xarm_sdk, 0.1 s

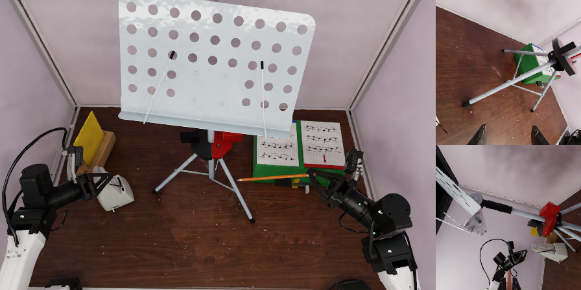R 245 -242 402, 63 77 7, 25 -12 -96, 6. L 299 302 259, 63 -68 -37, -31 -66 68, 39. Camera -123 -12 1113, 53 0 -85, 1 -100 1
right.set_servo_cartesian([245.1, -241.9, 401.8, -85.8, -15.3, -40.6])
right.set_gripper_position(53)
left.set_servo_cartesian([298.8, 301.8, 259.1, 118.1, -39.1, 24.2])
left.set_gripper_position(352)

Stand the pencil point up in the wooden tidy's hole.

right.set_servo_cartesian([275.9, -181.1, 395.0, -89.7, -12.3, -46.0])
right.set_gripper_position(0)
left.set_servo_cartesian([242.9, 236.3, 262.4, 106.3, -30.2, 22.9])
left.set_gripper_position(357)
